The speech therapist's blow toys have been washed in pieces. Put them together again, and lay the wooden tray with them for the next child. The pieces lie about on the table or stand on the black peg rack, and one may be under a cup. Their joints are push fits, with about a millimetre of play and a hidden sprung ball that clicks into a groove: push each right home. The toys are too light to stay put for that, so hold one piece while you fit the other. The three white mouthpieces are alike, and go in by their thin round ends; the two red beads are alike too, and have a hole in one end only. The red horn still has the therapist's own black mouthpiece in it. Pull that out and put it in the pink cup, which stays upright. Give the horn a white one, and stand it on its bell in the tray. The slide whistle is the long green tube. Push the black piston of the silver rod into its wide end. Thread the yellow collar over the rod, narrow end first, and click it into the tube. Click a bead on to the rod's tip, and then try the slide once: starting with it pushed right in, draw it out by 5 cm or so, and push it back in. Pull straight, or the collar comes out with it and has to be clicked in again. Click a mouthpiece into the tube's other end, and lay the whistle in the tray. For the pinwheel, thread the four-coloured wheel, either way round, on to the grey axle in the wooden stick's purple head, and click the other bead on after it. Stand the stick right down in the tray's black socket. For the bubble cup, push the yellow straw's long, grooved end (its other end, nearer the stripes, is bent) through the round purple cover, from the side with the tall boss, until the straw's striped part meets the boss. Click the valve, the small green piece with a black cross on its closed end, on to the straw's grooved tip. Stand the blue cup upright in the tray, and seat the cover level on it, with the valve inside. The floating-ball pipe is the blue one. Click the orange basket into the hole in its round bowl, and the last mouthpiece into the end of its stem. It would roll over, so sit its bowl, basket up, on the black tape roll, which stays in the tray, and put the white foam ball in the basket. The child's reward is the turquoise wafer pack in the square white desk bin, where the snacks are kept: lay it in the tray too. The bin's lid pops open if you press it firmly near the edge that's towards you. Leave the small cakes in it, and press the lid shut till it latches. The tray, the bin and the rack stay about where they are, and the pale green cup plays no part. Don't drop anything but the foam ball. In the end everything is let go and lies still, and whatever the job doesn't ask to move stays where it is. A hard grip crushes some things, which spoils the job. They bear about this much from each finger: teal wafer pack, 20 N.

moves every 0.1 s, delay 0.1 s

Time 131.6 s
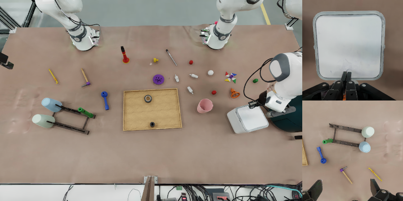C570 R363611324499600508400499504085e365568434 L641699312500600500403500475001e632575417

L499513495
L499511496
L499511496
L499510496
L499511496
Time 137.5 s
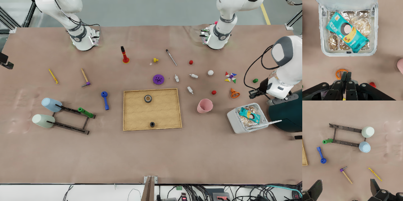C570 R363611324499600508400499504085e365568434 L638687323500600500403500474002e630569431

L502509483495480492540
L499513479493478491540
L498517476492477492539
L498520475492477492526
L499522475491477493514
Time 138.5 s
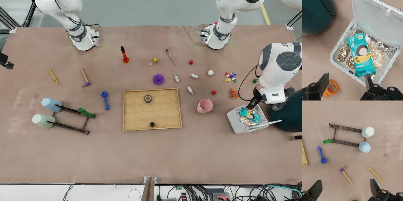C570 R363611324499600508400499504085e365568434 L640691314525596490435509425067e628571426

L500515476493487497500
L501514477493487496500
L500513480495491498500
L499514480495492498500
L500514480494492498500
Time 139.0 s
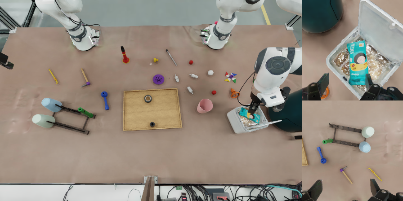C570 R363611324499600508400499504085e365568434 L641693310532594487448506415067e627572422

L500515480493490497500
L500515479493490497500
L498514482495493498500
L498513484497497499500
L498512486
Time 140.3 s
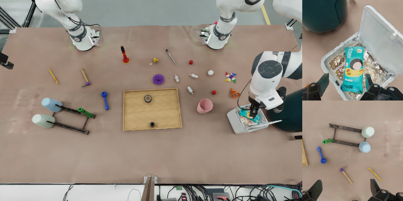C570 R363611324499600508400499504085e365568434 L641695306537592484460500408067e625574419

L499508492
L500505495
L500501497
hold
hold
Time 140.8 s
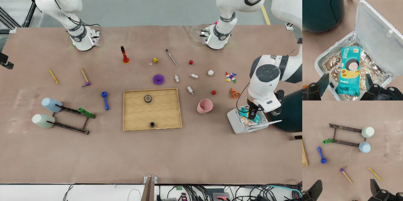C570 R363611324499600508400499504085e365568434 L641698304537591484459500409067e625576416

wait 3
L504508499500501500500
L507516497500502500500
L506516498
L507521498
L507521498501502500500
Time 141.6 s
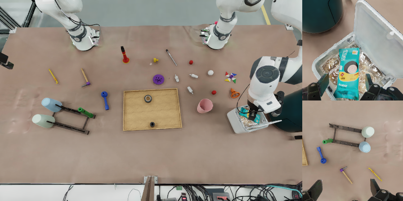C570 R363611324499600508400499504085e365568434 L642700303537591483458500409067e625577415

L506517497
L506515497
L506512497
L506511496
L507510496
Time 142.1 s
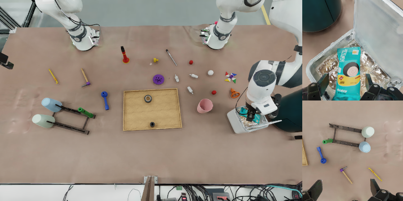C570 R363611324499600508400499504085e365568434 L644706302537591483457501410067e625579411

L507510496
L506508497
L505507497
L505507497
L504505497
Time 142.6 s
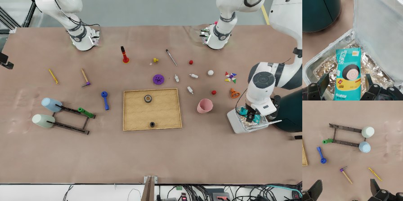C570 R363611324499600508400499504085e365568434 L645708302537591483456501410067e625580410

L504504498
L503503498
L503502498
L503502498
L503502498
L503502498
L502502499
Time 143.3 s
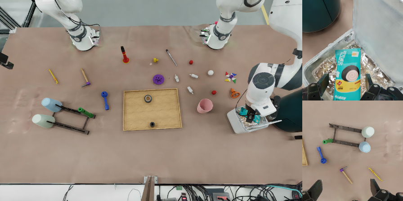C570 R363611324499600508400499504085e365568434 L646709301537591483457501410067e625581409

L501502499
hold
L497500500
L497500500
L497500500
L497500501
L498500501
L498500501
L498500501
L498500501
L498500501
L498500501
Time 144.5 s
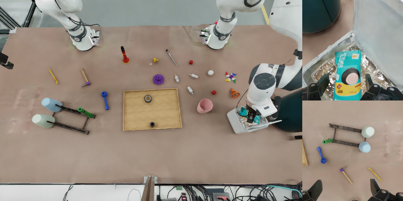C570 R363611324499600508400499504085e365568434 L646710301537591483457501410067e625581408

hold
hold
hold
hold
L500499501500501500482
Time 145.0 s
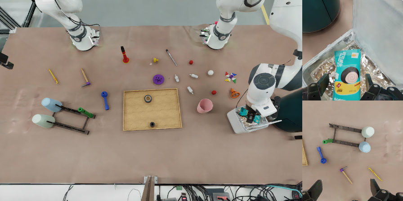C570 R363611324499600508400499504085e365568434 L646710301537591483457500410067e625581408

L500499501500501500482
L500499501500500500483
hold
hold
hold
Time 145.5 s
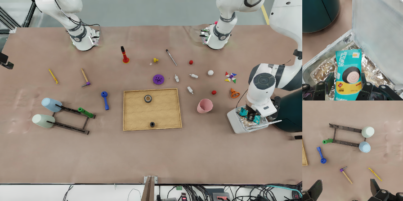C570 R363611324499600508400499504085e365568434 L646710301537591482456500410049e625581408

hold
hold
hold
hold
hold
hold
hold
hold
L500500501500500500504
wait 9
L500500501500500500495
L500499501500500500495
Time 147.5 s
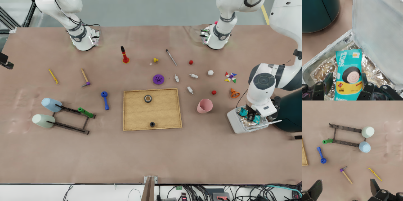C570 R363611324499600508400499504085e365568434 L646710301537591483456500410053e625581408

hold
hold
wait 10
L500499501500500500505
L500499501500500500505
hold
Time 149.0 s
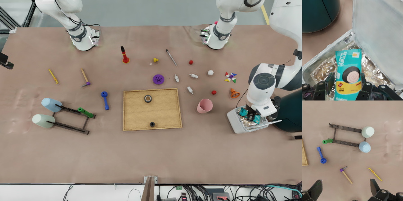C570 R363611324499600508400499504085e365568434 L646710301537591483456500410051e625581409

hold
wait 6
L500501500500500500494
L500501500500500500494
L500501500500500500495
hold
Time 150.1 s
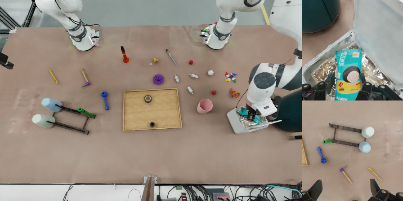C570 R363611324499600508400499504085e365568434 L646709301537591482457500410048e625581409

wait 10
L499501499500500500505
L499501499500500500505
hold
hold
hold
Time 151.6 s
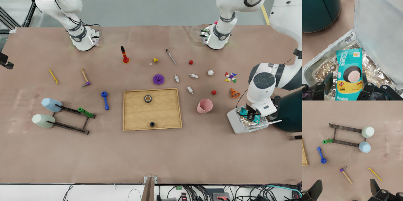C570 R363611324499600508400499504085e365568434 L646710302537591483456500410053e625581409

hold
hold
hold
hold
hold
L501500498500500500495
L501500498500500500495
L501500498500500500495
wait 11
L499501500500501500504
hold
